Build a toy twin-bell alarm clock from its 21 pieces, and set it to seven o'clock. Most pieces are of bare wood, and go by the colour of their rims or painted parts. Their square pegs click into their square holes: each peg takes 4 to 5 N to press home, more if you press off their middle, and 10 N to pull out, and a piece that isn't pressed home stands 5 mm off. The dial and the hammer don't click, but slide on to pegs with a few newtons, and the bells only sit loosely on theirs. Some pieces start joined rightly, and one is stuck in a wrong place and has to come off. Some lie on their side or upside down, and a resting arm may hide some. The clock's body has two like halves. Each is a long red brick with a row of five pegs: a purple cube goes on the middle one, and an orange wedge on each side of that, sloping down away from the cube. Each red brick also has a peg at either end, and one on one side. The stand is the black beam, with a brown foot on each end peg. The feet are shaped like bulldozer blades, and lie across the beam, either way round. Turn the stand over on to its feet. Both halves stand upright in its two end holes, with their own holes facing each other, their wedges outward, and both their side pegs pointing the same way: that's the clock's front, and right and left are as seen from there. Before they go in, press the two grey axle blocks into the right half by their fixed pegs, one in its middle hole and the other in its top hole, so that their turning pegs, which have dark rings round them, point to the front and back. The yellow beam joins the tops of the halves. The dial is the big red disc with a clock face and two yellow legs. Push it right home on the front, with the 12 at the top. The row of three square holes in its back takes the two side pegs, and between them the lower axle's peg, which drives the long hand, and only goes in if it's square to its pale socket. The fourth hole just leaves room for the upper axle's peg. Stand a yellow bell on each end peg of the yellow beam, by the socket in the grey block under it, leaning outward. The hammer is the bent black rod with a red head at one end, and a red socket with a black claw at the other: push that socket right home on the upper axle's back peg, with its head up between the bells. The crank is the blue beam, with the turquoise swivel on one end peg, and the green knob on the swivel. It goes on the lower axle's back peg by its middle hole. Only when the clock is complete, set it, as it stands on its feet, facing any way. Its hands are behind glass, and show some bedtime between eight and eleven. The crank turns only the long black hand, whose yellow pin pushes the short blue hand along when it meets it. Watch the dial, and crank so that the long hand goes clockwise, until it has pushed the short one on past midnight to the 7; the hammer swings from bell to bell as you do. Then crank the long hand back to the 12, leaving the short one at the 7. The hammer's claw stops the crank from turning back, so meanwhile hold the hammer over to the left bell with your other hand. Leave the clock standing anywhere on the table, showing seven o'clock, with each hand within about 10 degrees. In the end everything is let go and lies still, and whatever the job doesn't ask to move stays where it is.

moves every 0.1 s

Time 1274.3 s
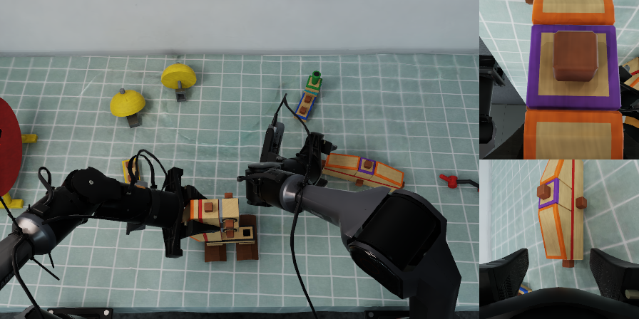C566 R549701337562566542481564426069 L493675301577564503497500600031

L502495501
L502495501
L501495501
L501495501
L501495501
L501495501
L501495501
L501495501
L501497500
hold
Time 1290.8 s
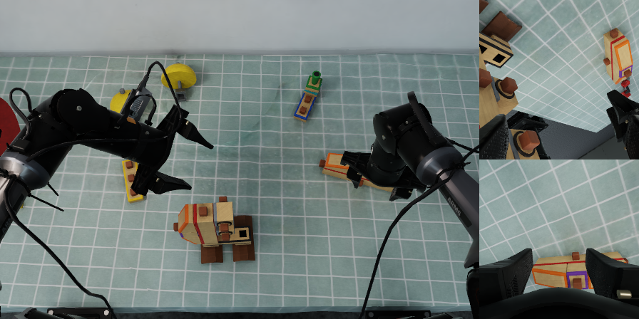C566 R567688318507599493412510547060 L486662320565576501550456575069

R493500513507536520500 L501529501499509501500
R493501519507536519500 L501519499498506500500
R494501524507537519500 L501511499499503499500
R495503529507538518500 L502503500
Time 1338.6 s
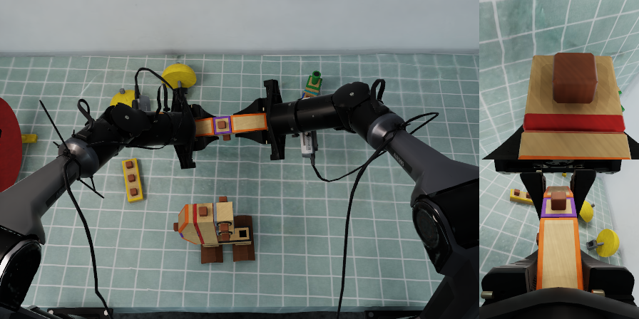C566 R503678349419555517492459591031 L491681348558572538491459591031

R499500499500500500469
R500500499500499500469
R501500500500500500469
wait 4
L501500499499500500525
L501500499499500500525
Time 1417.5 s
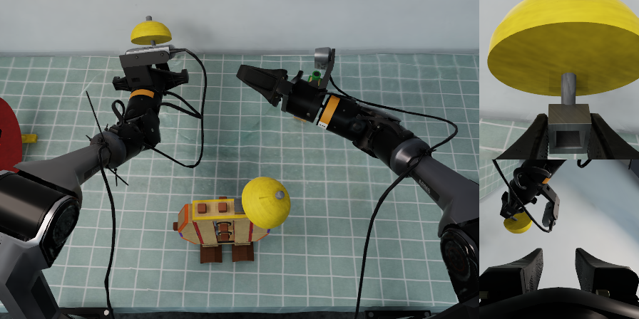C566 R505642353410496544483412457036 L462673388504528596599487500022

L512454493517511493490
L515456489515513492490
L518458486514514492490
L521461483512515491490
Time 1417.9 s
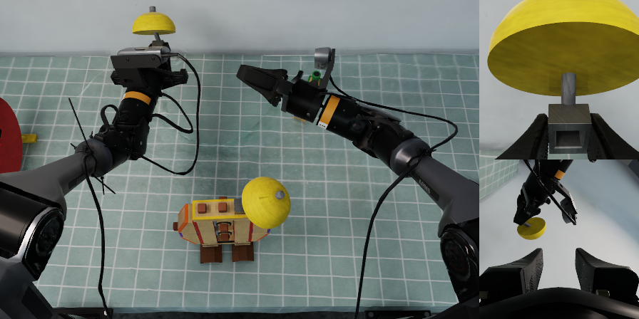C566 R505642353410496544483412457036 L467663384519515597597480484022

L524464481511516491490
L526468477509518490490
L527470474508519490490
L528474470505520490490
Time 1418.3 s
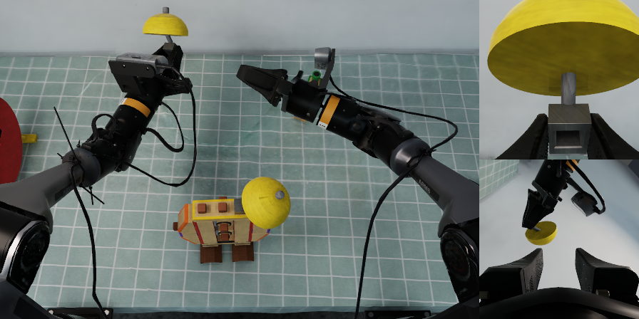C566 R505642353410496544483412457036 L474656376539507592589472465022

L529477467504521491490
L529481463501522491490
L529485461499523492490
L527489458497523492490
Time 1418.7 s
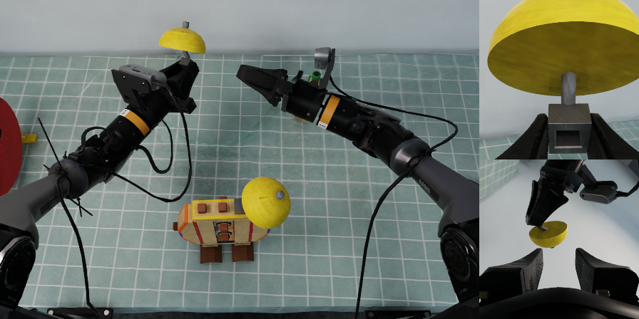C566 R505642353410496544483412457036 L483654365560506580575463446022

L526492456495523493490
L524496454493522494490
L522499454492521495490
L518501458492518496490
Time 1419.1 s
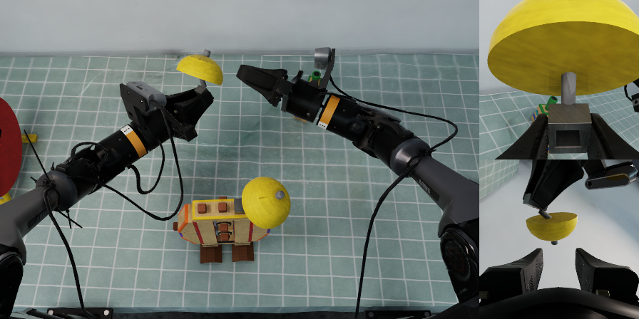C566 R505642353410496544483412457036 L490656350577510563559453434022

L515501462492516497490
L511499469494513497490
L509498475495510498490
L506496482497507498490
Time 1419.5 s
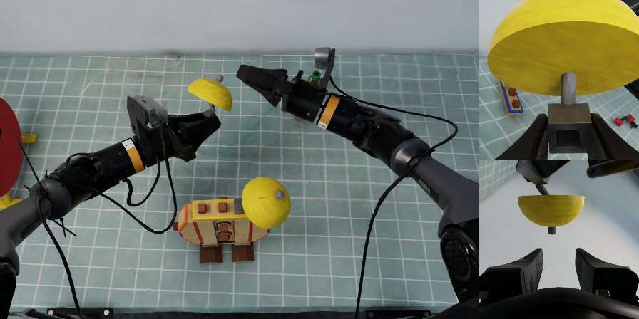C566 R505642353410496544483412457036 L493658341585515550550446432022

L504495487498505498490
L503493493500503498490
L502492496501502497490
L502491498502501497490
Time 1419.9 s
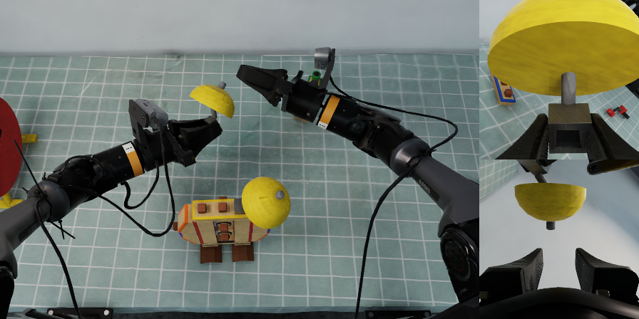C566 R505642353410496544483412457036 L493659338586517548548444432022

L502491498502501498490
L501492499502501498490
L501492499502501498490
L501491499503501498490
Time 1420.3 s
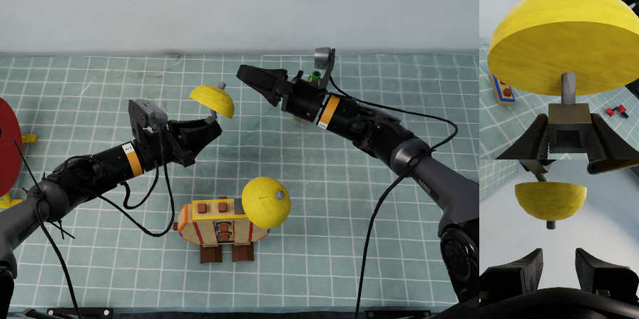C566 R505642353410496544483412457036 L493659338586517547548444432022

L502491499503501498490
L502491499503501498490
L502491499502501498490
L502491499502501498490
L502491499502501498490
L502491500503500497490
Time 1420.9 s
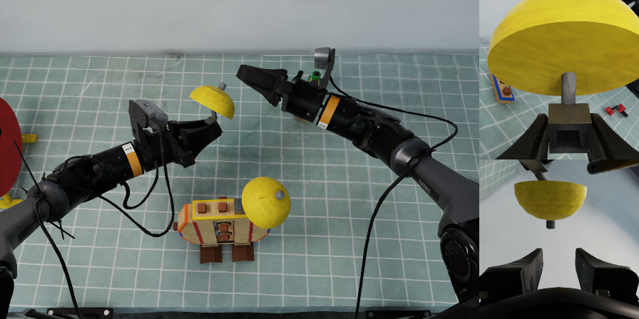C566 R505642353410496544483412457036 L493659338587517547548444432022

L502491500503500498490
L502491500503501498490
L502491500503500497490
L502490500503500497490
L502491500502500498490
L502491500502500498490
L502491500502500497490
L501491501503500498490
L501491500503500498490
L502491500502500497490
L502491500502500497490
L502491500502500498490
L502491500502500497490
L502491500502500497490
L502491500502500498490
L502491500502500497490
L501491501502500497490
R495500501 L502491500503500498490
R491501501 L502491500502500497490
R491501501 L502491500502500497490
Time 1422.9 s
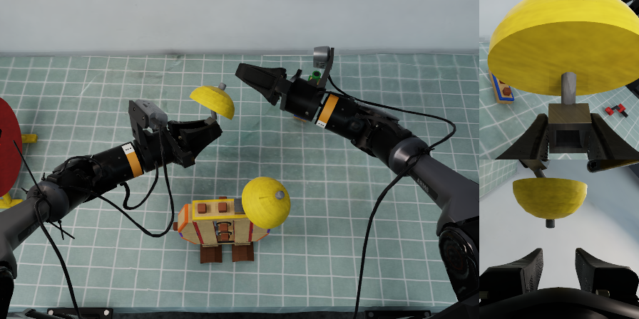C566 R504641353410495544483412456036 L493659338587517547548444432022

R491502501 L502491500502500498490
R491503502 L502491500502500498490
R491503503 L501491500502500497490
R491503503 L501491501503500498490
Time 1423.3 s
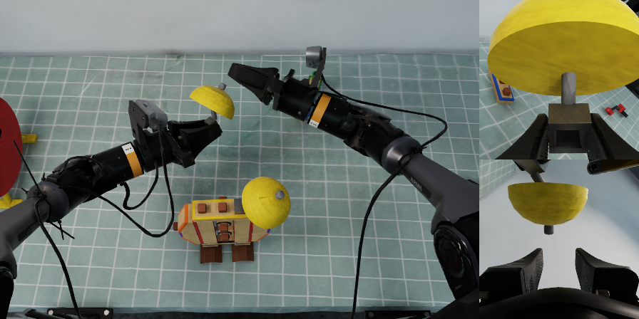C566 R501641354410495544484412456036 L493659338587517547548444432022

R491503503499500499500 L502491500503500498490
R493503502 L502491500502500497490
R494503502 L502491500502500497490
R496503501 L502491500502500498490
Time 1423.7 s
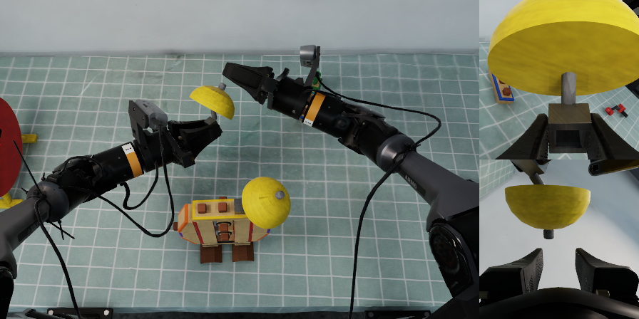C566 R499642354410495543484412456036 L493659338587517547548444432022

R498503501 L502491500502500498490
R499503501 L502491500502500497490
R499503501 L501491501502500498490
R499502501 L501491501502500498490
R499502501 L502491500502500498490
R499502501 L502491500503500498490
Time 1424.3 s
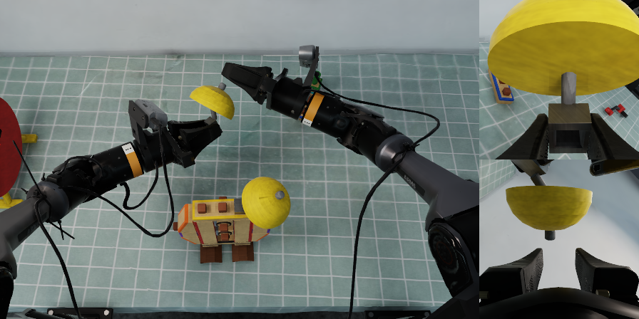C566 R499642354410496544483411457036 L493659338587517547548444432022

L502491500503500498490
L502491501503500498490
L501492501502500498490
L501491501502500498490
L502491500502500498490
L502491500503500498490
L502491501503500498490
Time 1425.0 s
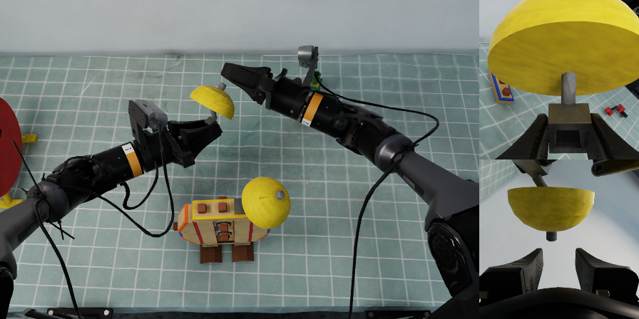C566 R499643355410496544483411457036 L493659338587517547548444432022

L502491501502500498490
L502491500502500498490
L502491501502500498490
L501491501503500498490
L501492501503500498490
L502492500503500498490
L502491500502500498490
L502491500502500498490
L502491501502500498490
L501492501502500498490
L501492501503500498490
L502492501503500498490
L502492500502500498490
L502492500502500498490
L502492501502500498490
L501492501502500498490
R498502499500499501500 L502492501502500498490
R496504499499499502500 L502492500502500498490
R495506499 L502491500502500498490
R496504498 L502492501502500498490
R495503497 L501492501502500498490
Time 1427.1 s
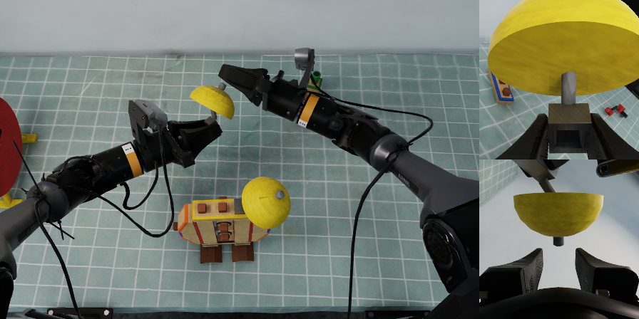C566 R497645355410496544483411458036 L493659338587517547548444432022

R494503495 L501491501503500498490
R495503495 L502492501503500498490
R496503495 L502492501502500498490
R496503495 L502491500502500498490
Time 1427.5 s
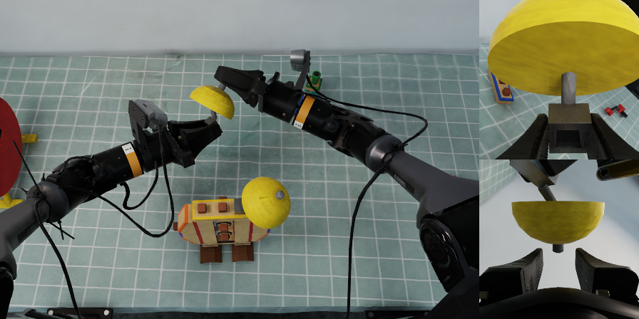C566 R496645355410495544484411458036 L493659338587517547548444432022

R497504494 L502492500502500498490
R497504494 L502492501502500498490
R498504495 L501492501502500498490
R499503496 L501492501502500498490
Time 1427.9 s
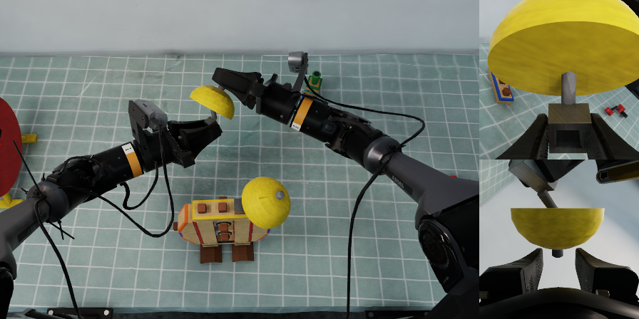C566 R495645354410495544484411458036 L493659338587517547548444432022

R500502497 L502491501503500498490
R500503497 L502492501503500498490
R500502497 L502492500502500498490
R500501497 L502492500502500498490
R500501498 L501492501502500498490
R500501498 L501492501502500498490
R500501498 L502491501502500498490
R500501497 L502491500502500498490
R500501497 L502492501503500498490
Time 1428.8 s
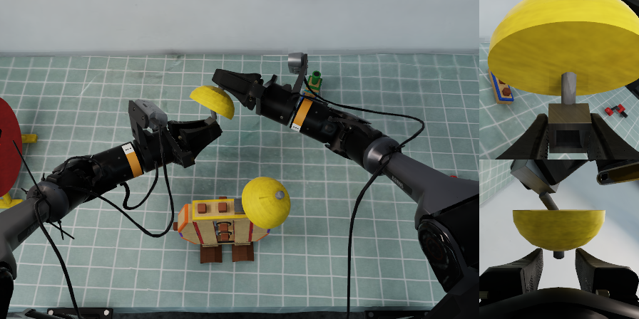C566 R495646354410495544484411458036 L493659338587517547548444432022

R500501498 L502492501503500498490
L502491500502500498490
L502491500502500498490
R499500498 L501492501502500498490
R499500498 L501492501503500498490
L502492501503500498490
L502492500502500498490
L502491500502500498490
L502492501502500498490
L501492501502500498490
L501492501502500498490
L502492500502500498490
L502492501503500498490
L502492501503500498490
R500500500500500500464 L502492500502500498490
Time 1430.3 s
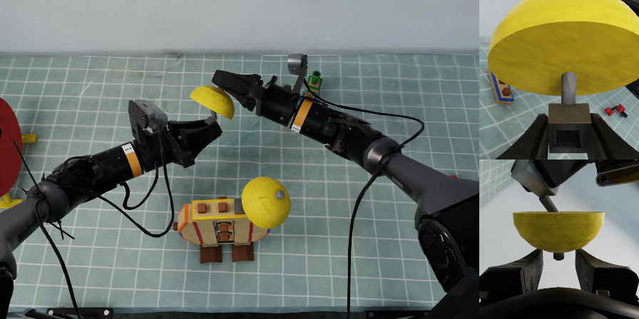C566 R495646353410495543485411458028 L493659338587517547548444432022

R500500500500500500464 L502492501502500498490
R500500500500500500479 L502492501502500498490
R500500500500500500490 L501492501502500498490
R500500500500500500490 L501492501502500498490
R500500500500500500490 L502492501502500498490
L502492500502500498490
L502492500502500498490
L502492501502500498490
L502492501502500498490
L502491501502500498490
L502492501502500498490
L502492501503500498490
L502492500503500498490
L502492500502500498490
L501492501502500498490
L501492501502500498490
L502492500502500498490
L502492500502500498490
L502492501502500498490
L502492501502500498490
L501491501502500498490
L502492501502500498490
L502492501503500498490
L502492501503500498490
L502492500502500498490
L502492500502500498490
L502492501502500498490
L501492501502500498490
L501492501502500498490
L502492501502500498490
L502492500502500498529
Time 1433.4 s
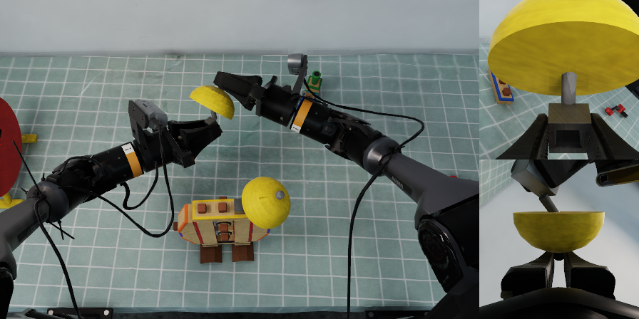C566 R495646353410495543485411458010 L493659338587517547548444432025

L502492500502500498529
L502491501502500498522
L502492501502500498500
L502492501502500498500
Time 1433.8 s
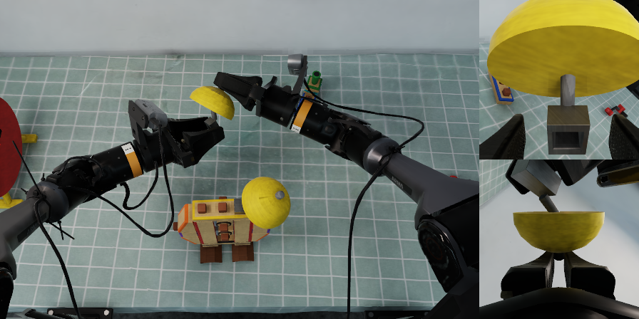C566 R495646353410495543484411458010 L493659338587517547548444432049

L502492501502500498500
L502492501502500498500
L495490497503500498500
L489489493503500498500
L486487486508501503500
L486488479512501509500
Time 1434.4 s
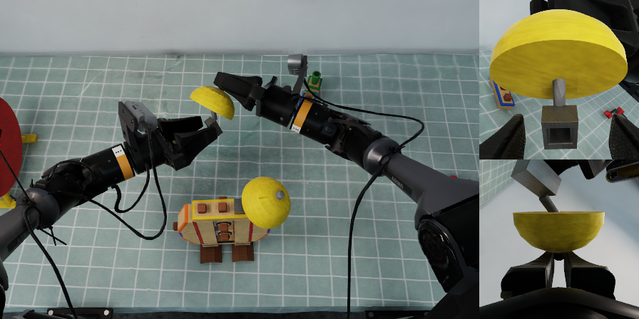C566 R495646353410495543484411458010 L490655335586515548548448429049

L494486475520501516500
L501487476526500522500
L504487478530499525500
L505486477531499525500
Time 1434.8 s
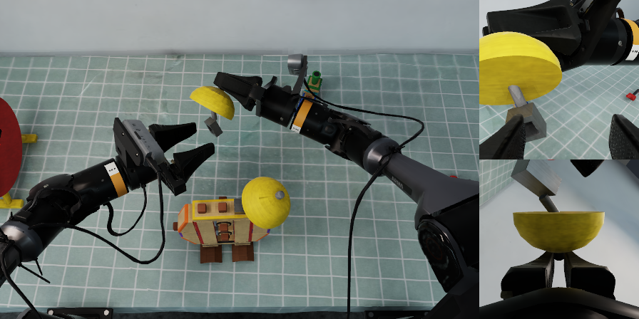C566 R495646353410495543484411458010 L490649327583518552555482418049

L502485477531498525500
L500484477531498524500
R496500499501500498490 L495484476531497524500
R492500497502500496490 L491484475531497523500
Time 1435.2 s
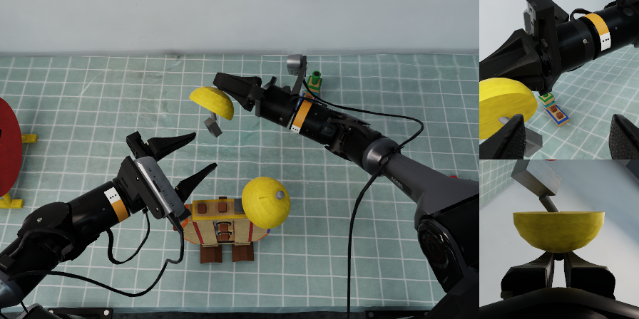C566 R494646353410496543484411458010 L490643318578519559553529421049

R485500494505500492490 L485487473530496523500
R480499492508501489490 L481489472530497524500
R474497488512501484490 L475496472528497526500
R470493485514501481490 L471501472527498527500
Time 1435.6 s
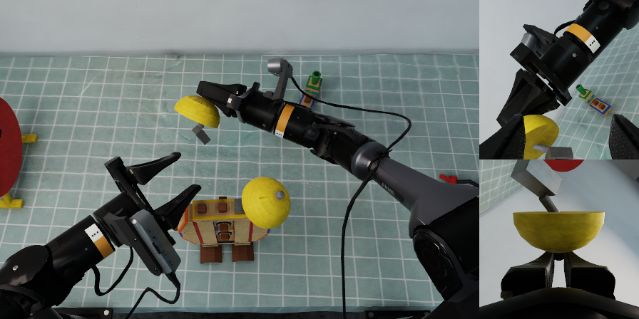C566 R486648350410505542473416452010 L484639307573516567542567438049

R471491483516502480490 L466509474526499529500
R472490482517502480490 L463516475525500531500
R476489481518502480490 L462526477523503533500
R478487481518502480490 L463535479519505533500
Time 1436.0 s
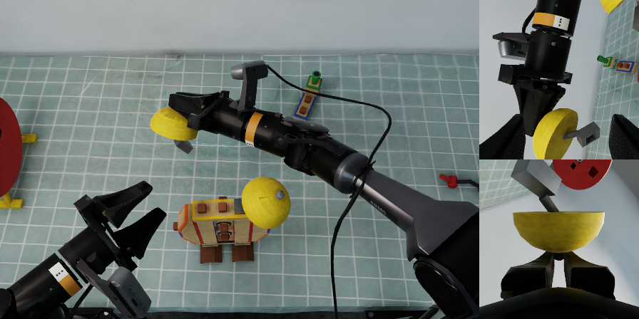C566 R476646343412518544457433439010 L473642297569517570515592463049

R482485480519502480490 L468539483515506531500
R484484479519503481490 L473538486512507528500
R488483477520503481490 L480533489509507523500
R490481476520503481490 L486529490507507519500
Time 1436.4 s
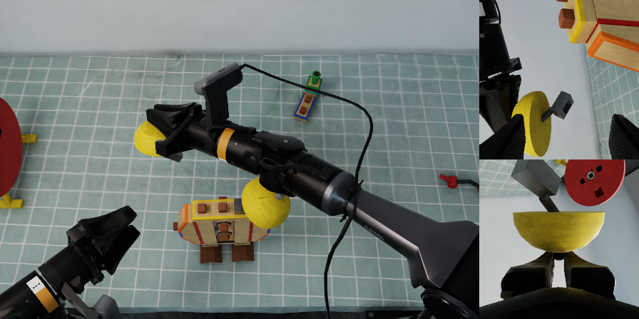C566 R468643334417527548444458428010 L464653293568526569485596478049

R494480476519503482490 L491522493505506514500
R497479475518504482490 L495516494503504510500
R501479474519503481490 L497510497501503505500
R504479473519503481490 L499506498
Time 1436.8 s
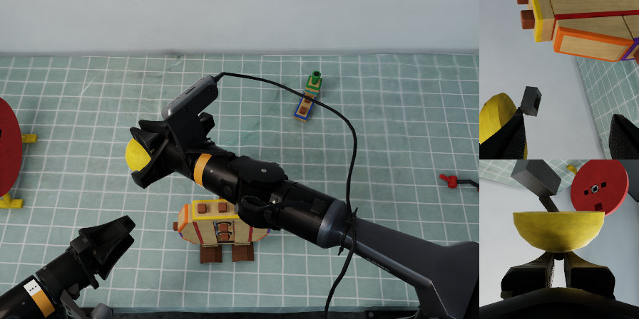C566 R465638324424534555438484423010 L462658291568530566475595483049

R508480471518503480490 L500503499
R511481470517503481490
R516484470517503480490
R518487469516502479490
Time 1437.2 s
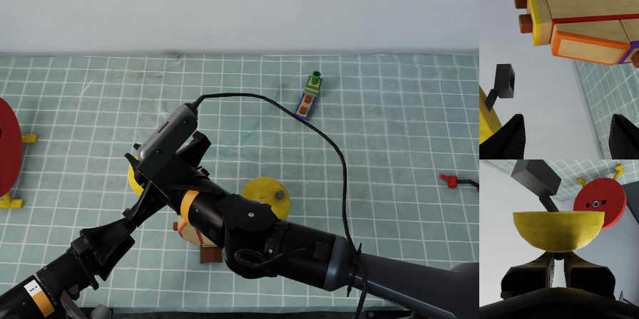C566 R466634312432540561438511423010 L463658291569531566474595483049

R520490472515502481490
R521493476514502483490
R517499484510502488490
R514506490507502492490
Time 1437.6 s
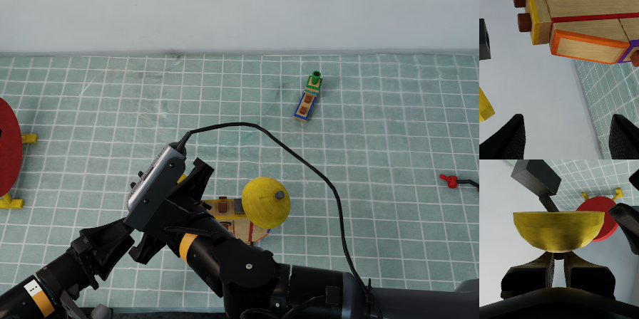C566 R470634302438544565442530424010 L462658291569531566474595482049

R511509497505502495490
R509507500504502497490
R507501503503502499490
R507497504502502500490
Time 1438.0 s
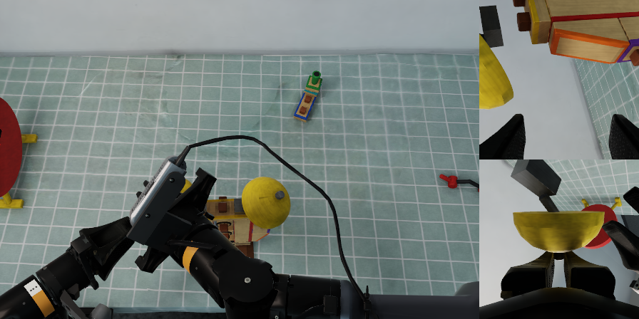C566 R471637301439545566443533425010 L462659291569531566474595482049

R507496504502502500490
R506496504502502500490
R506496504502502500490
R506496504502502499490
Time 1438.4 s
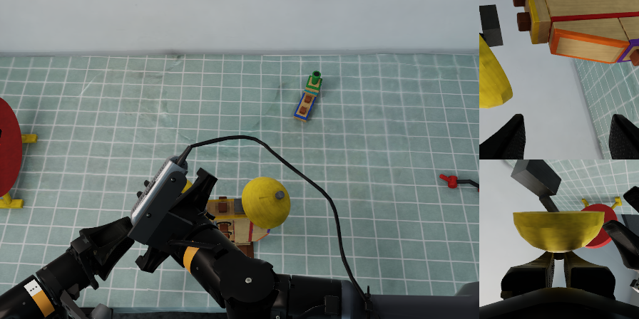C566 R471637301439545566443533425010 L462659291569531566474595482049

R506496504502502499490
R506496504503502499490
R506496504502502500490
R506496504502502500490
R506496504502502499490
R506496504502502499490
R506496504502502499490
R506496504502502499490
R506496504502502500490
R506496504502502500490
R506496504502502500490
R506496505502502499490
R506496505502502499490
R506496504503502499490
R506496504502502499490
R506496504502502500490
R506496504502502499490
R506496504502502499490
R506496504502502499490
R506496504502502500490
R506496504502502500490
R506496504502502499490
R506496504502502499490
R506496505502502499490
R506499504502502500490
R506502503502502500490
R505504503502502501490
R505503503502502501490
R504502503
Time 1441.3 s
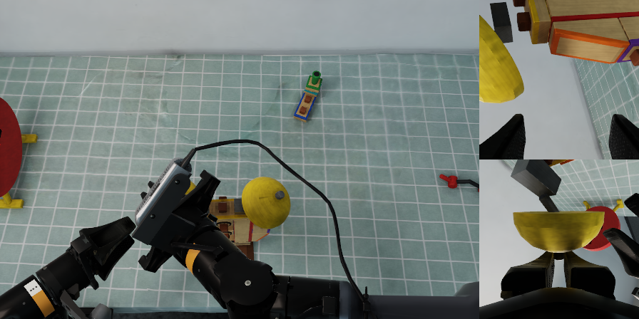C566 R472639301440545567442533426010 L462659291569531566474595482049

R503503502
R503501502
R503499502
R503497502
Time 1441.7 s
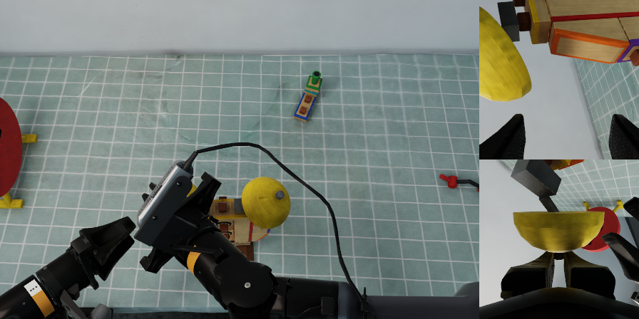C566 R472641301440544567441533426010 L462659291569531566474595482049

R503496502
R502496502
R502497502
R502497502
R502497502
R502497501
R502497501
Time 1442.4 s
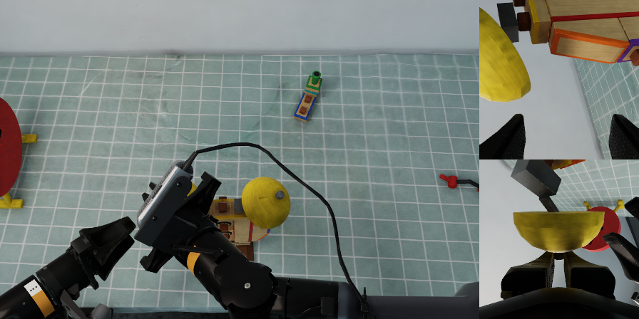C566 R472640301440544567441533426010 L462659291569531566474595482049

R502497501
R503498501
R503498502
R503497502
R502497501
R502498501
R502498501
R502497502
R502498502
R502498502
R502497501
R502497501
R502498501
R502498501
R502497501
R502497502
R502498502
R502498502
R502497501
R502498501
R502498501
R502498502
R502497502
R502498502
R502498501
R502497501
R502498501
R502497501
R502498502
R502498502
R502498501
R502498501
R502498501
R502498502
R502497502
R503497502
R503498502
R503498502
R503498501
R502498501
R502497501
R502497501
R502497501
R502497501
R502498501
R502498501
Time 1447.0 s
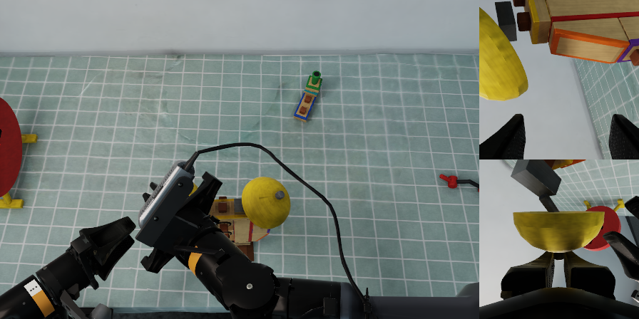C566 R472640301440543567441533426010 L462659291569531566474595482049

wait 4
R500501500
R499503500
R499503500
R500504501
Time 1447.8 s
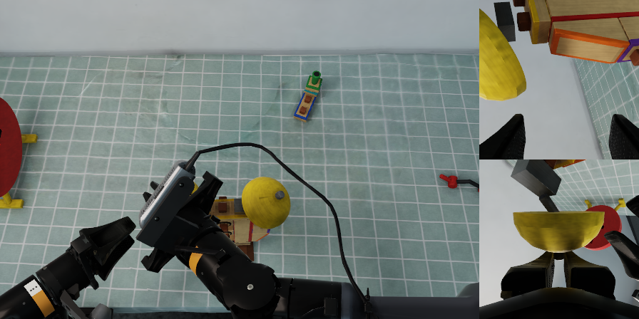C566 R473640301440543568441534426010 L462659291569531566474595482049

R500505501
R499505500
R499505500
R499505500
